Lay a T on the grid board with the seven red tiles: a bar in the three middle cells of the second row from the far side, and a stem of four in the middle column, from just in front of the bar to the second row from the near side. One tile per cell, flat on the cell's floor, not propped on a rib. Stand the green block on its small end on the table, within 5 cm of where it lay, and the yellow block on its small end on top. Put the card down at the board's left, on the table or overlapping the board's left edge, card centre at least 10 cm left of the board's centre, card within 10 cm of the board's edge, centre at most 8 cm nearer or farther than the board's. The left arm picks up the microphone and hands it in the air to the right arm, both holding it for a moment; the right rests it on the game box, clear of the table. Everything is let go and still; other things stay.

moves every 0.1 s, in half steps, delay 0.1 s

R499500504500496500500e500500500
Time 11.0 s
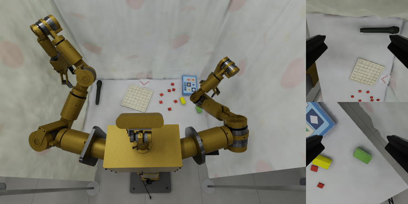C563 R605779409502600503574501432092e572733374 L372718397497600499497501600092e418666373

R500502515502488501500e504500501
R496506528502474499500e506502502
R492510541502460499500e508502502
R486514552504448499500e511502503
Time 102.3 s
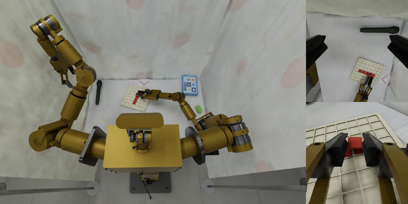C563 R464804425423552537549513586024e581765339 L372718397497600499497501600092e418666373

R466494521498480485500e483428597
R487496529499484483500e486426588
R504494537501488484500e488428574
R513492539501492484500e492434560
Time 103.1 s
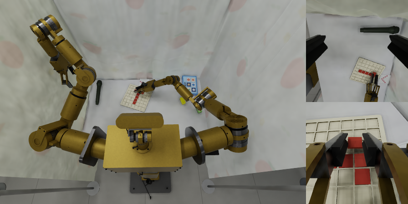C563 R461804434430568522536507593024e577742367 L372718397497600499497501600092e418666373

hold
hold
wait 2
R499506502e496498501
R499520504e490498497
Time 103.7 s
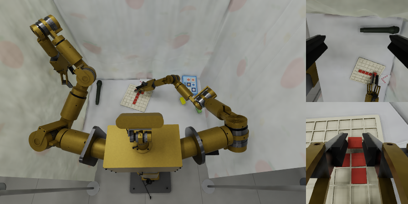C563 R462804435430568522535506593024e577741367 L372718397497600499497501600092e418666373

R501524504501502498500e490498497
R499512502e494498498
hold
hold
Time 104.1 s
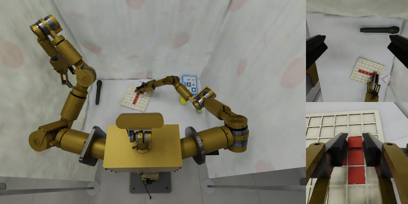C563 R462807436431568522536506593024e576741367 L372718397497600499497501600092e418666373

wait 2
R498500501
hold
R497500503
hold
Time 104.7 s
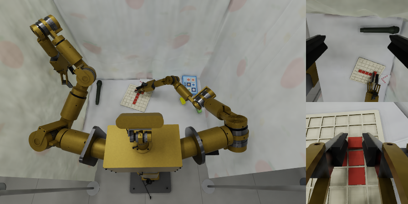C563 R462807436431569522536506593024e575740367 L372718397497600499497501600092e418666373

hold
hold
hold
hold
R500500500500500500514
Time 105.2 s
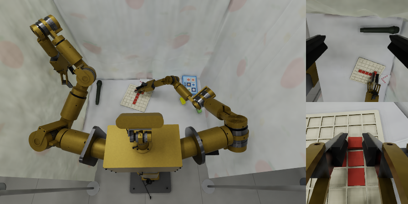C563 R462807436431569522536506593024e575740367 L372718397497600499497501600092e418666373

R500500500500500500512
R500500500500500500508
hold
hold
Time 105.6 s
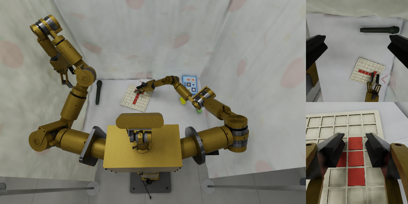C563 R462807436431569522536506593035e575740367 L372718397497600499497501600092e418666373

hold
R500490500
R500480500
R519452493500498500519
R539428487500498500519
R548422492502500499512
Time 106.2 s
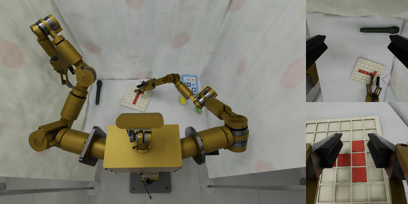C563 R464800435430569521535507593047e579740369 L372718397497600499497501600092e418666373

R550424492
R530454498470532510500
R511490505437566521500
R500502500430570523500
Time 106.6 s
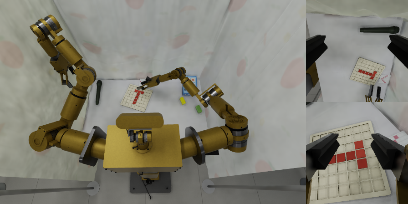C563 R471787434431569522551525582053e587740371 L372718397497600499497501600092e418666373

R497500497429570522500
R497500497461538511500
R497498497495504503500
hold
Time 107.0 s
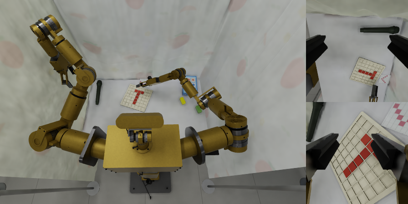C563 R471788433431569522571557542053e584742369 L372718397497600499497501600092e418666373

hold
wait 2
R505502504498502499500e498498501
R521504515495510494500e495496503
R542504527490518491500e493492504
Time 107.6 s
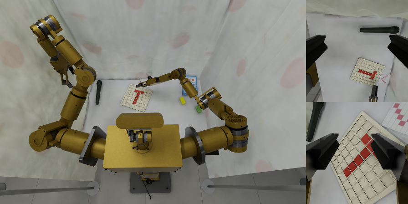C563 R472789434432570522572557540053e584742369 L372718397497600499497501600092e418666373

R563504540487528488500e489488507
R585504551484538485500e487486509
R606500557480546482500e484482510
R623496556478556483500e484480512
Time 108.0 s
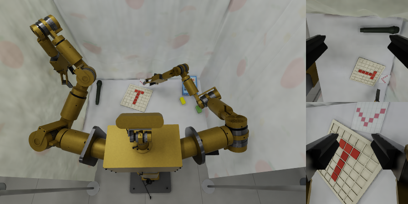C563 R490791443448580528585551513053e582740370 L372718397497600499497501600092e418666373

R638490550477564485500e484480510
R649488539477570485500e484480510
R648484523476574489500e486478511
R642482507478574491500e486478511
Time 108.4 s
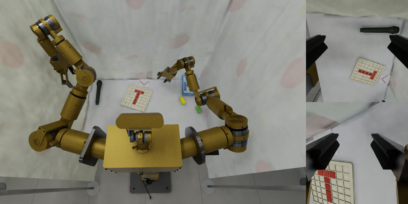C563 R522790452475591532583537459053e579736372 L372718397497600499497501600092e418666373

R633482494480572492500e489482509
R612482481483564495500e489484507
R589484476487554496500e492488506
R563488479490540497500e494490505
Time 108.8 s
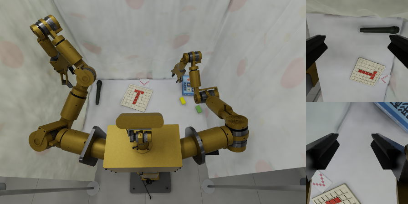C563 R549787449497597525552523418053e576732374 L372718397497600499497501600092e418666373

R533492487494522498500e497494503
R510496495498508499500e498496501
hold
hold
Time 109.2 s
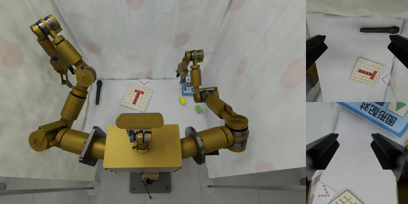C563 R556786447501598522539519410053e576731375 L372718397497600499497501600092e418666373

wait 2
R504502499500506500500e500500500
R523508494496520501500e496500499
R542516485491536502500e492498500
R556522473487550500500e488498498
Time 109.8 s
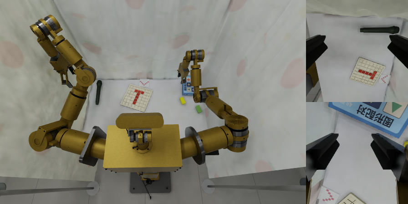C563 R559786446504598520528518406053e575731375 L372718397497600499497501600092e418666373

R569530458484562499500e486498498
R572534442480572498500e484496497
R573538424476580495500e484496497
R570540406474582490500e482498497
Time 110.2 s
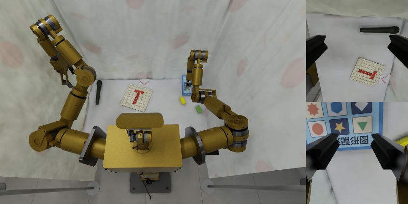C563 R576792436512599503477506403053e572730374 L372718397497600499497501600092e418666373

R564538392472580488500e483498495
R550532381471576485500e483500495
R541526379470572481500e487498496
R530516386470564481500e489498497
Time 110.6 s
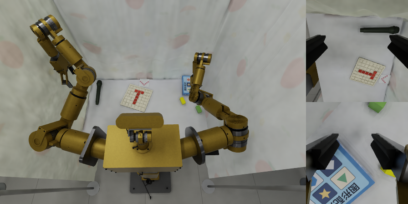C563 R590800412516595474424495435053e569729374 L372718397497600499497501600092e418666373

R521510396474552482500e490498497
R514504412478542483500e489502495
R505502435483530487500e492500498
R503500461490516493500e496500499
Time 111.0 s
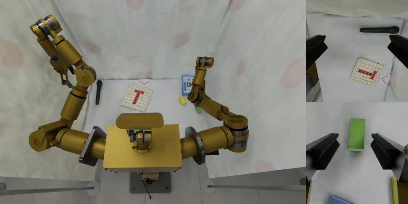C563 R595802391514586451405499470053e567729373 L372718397497600499497501600092e418666373

R500500485497506497500e498500499
hold
hold
hold
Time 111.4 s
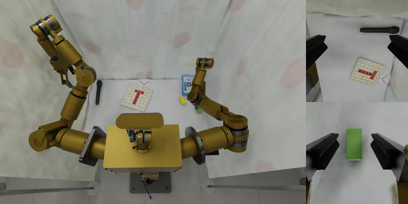C563 R595802388514584448403500474053e566729373 L372718397497600499497501600092e418666373

hold
R502512499
R505522497
R503516497
R501516498
R500522500
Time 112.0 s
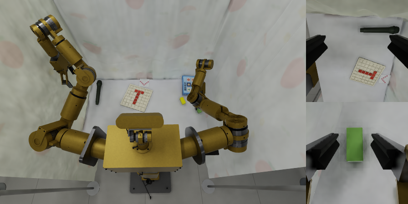C563 R595805387514584447403500475053e566731372 L372718397497600499497501600092e418666373

R501522498
R501520498
R500512500499500502466
R500502500499500502466
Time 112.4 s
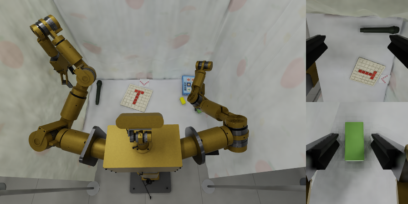C563 R595809387514584447403500475047e567732372 L372718397497600499497501600092e418666373

R502500501500500500478
R500500500500500500491
R500500500500500500491
R500500500500500500492
R500486500
R500472500
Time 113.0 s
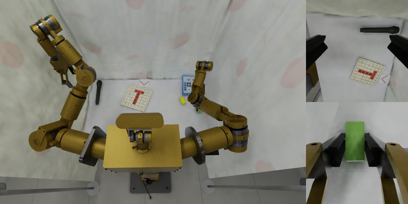C563 R595809387513584447403499475028e567732372 L372718397497600499497501600092e418666373

R498438501
R494410505
R496444507495460524490
R498486506489422549490
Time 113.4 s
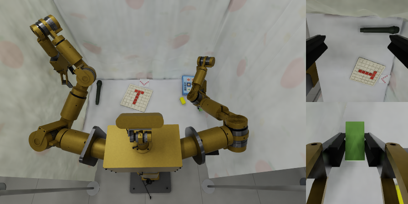C563 R595796387513584447406494468028e566728374 L372718397497600499497501600092e418666373

R499500502486416552490
R502500501486416552490
R502498499486416552490e496496501
R502500499487416550490e492492500
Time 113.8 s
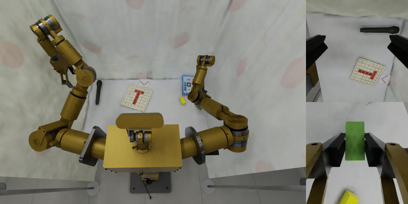C563 R594795387514584447456457421028e567728374 L372718397497600499497501600092e418666373

R496500501486416552490
R500500500484416552490
R502500499484416552490
R502500501486418552490
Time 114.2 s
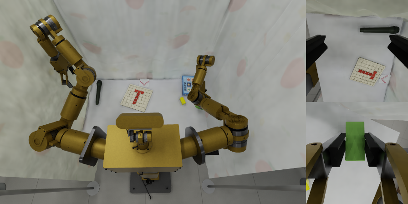C563 R594795388515584447534446423028e567728374 L372718397497600499497501600092e418666373

R502500501486418552490e496496501
R502500499486416552490e492492500
R494500500493454529490
R500500500499494504490
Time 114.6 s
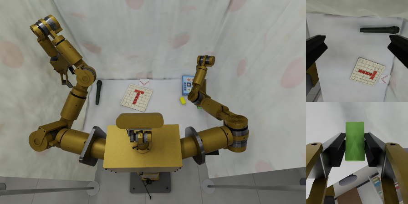C563 R595795387515584448587464467028e567729374 L372718397497600499497501600092e418666373

hold
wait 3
R500500500500496500490e498500499
R502504501496482501490e495504494
R501508502494464500490e491510489
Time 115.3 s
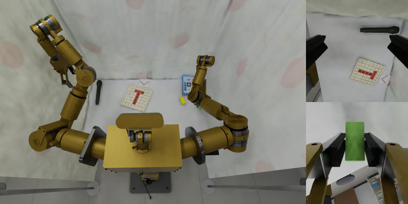C563 R595795387516584447589465471028e567729373 L372718397497600499497501600092e418666373

R502510501489446501490e485518481
R502514501483434501490e482522476
R502516501479426502490e481524471
R501516498473422500490e481528467
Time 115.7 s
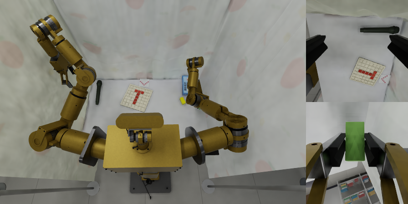C563 R595797388537579451593466515028e564732369 L372718397497600499497501600092e418666373

R499518498467420498490e481528465
R500516500463420497490e481526465
R498514499464426495490e484526464
R496514499464432493490e488526465
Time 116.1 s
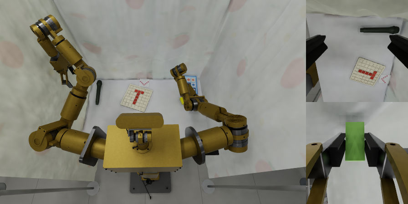C563 R596801388564567463566478572028e560738362 L372718397497600499497501600092e418666373

R498512499465442492490e488520469
R498508499471452491490e490514476
R498506501477464493490e496514480
R499504502487480496490e497506491
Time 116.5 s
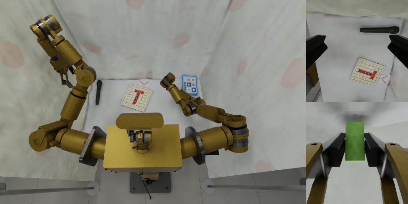C563 R595803388580556477530496595028e558742357 L372718397497600499497501600092e418666373

R498500499494494498490e497504495
hold
hold
hold
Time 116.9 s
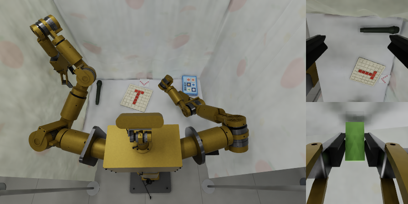C563 R595804388581554479525500597028e557742356 L372718397497600499497501600092e418666373

hold
R500502500
R498504499
R498506499
R498504499
R498504499
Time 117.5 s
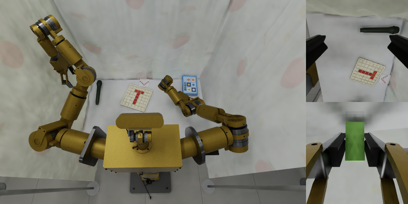C563 R595804388581554479524500597028e557742356 L372718397497600499497501600092e418666373

R499504502
R499504502e509502505
Re509504505
R501502502
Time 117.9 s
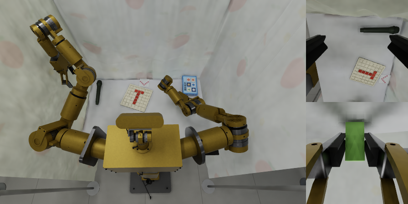C563 R594805388581555479524501597028e557741357 L372718397497600499497501600092e418666373

R500504500
R500504500e506506500
hold
R502500501e508506500
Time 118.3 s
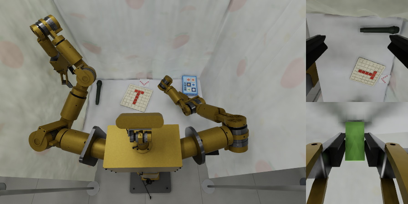C563 R594806388581554479525501597028e558740357 L372718397497600499497501600092e418666373

R500502500e508506500
R501504502
Re506506500
R501504498e509506498
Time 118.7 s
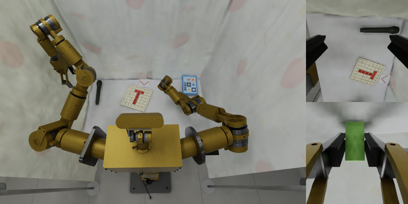C563 R594806388581554479524500597028e558740358 L372718397497600499497501600092e418666373

Re508506500
R500504500
R500504500
R500504500e506506500
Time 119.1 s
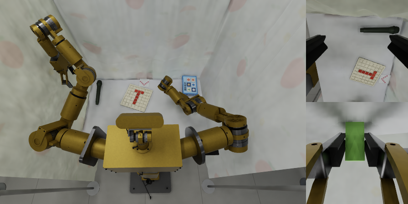C563 R595807388582554479524500597028e558740358 L372718397497600499497501600092e418666373

R500504500
R500500500
hold
hold
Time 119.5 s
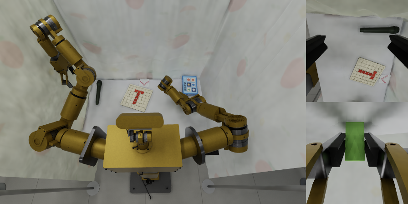C563 R595807389582554479525500597028e558740359 L372718397497600499497501600092e418666373

hold
hold
hold
R500500500500500500527
R500500500500500500527
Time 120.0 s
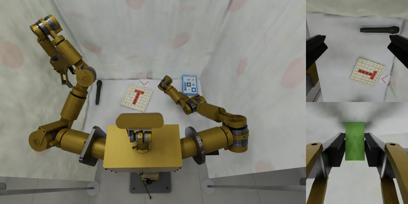C563 R594807389581554479525500597031e558740359 L372718397497600499497501600092e418666373

R500500500500500500520
hold
hold
hold
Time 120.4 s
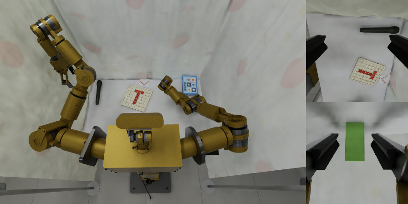C563 R594807389581554479525500597053e558738359 L372718397497600499497501600092e418666373

hold
R480476504
R459452511
R449442516
R447440516
R466462509
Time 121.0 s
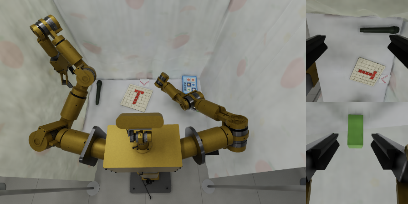C563 R587798390582554479525500597053e552728362 L372718397497600499497501600092e418666373

R484484504
R496496501
hold
hold
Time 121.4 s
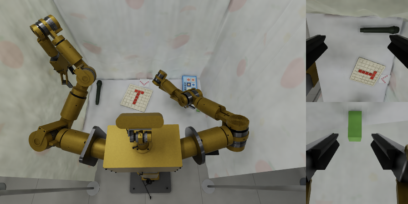C563 R585795391581554480524500597053e549720364 L372718397497600499497501600092e418666373

hold
hold
R494502500501502502500e500500500
R478510504505506510500e498500499
R459520511511512520500e497502497
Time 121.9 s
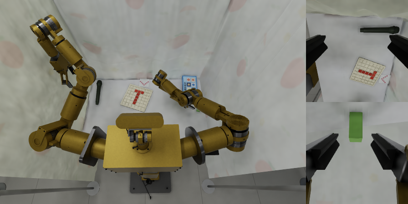C563 R583795391580556479525500597053e549720364 L372718397497600499497501600092e418666373

R443526516515518527500e495504496
R432526519517524532500e495502496
R426522524521530535500e495504496
R431518529523536536500e495508494
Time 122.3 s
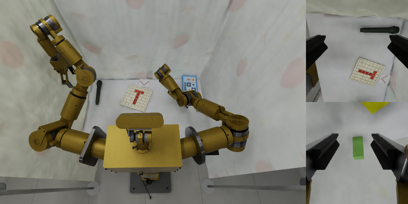C563 R571800396563574476541495591053e548721364 L372718397497600499497501600092e418666373

R442512535525542537500e495508494
R456508535523546534500e495510494
R474506532520548529500e497508495
R489502530520548525500e497508495
